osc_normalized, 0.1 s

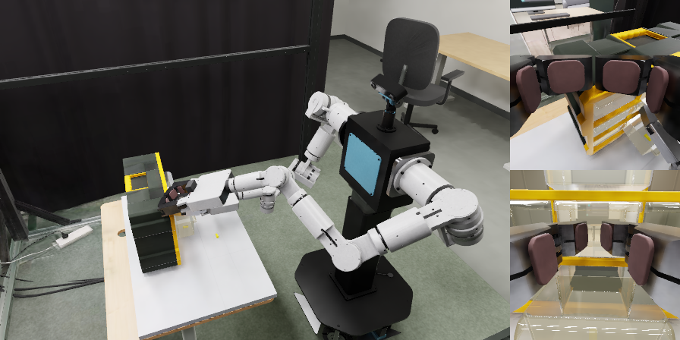R 818 -232 161, 100 0 5, 0 -100 -2, 28. L 861 -78 323, 80 -47 -37, -52 -86 -2, 0. Base. Camera 891 1025 1174, -28 -78 -56, -94 34 0

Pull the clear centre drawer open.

[0.007, 0.001, 0.000, 0.000, 0.000, 0.000, 0.29, 0.000, 0.000, 0.000, 0.000, 0.000, 0.000, 1.00, 0.000, 0.000, 0.000]
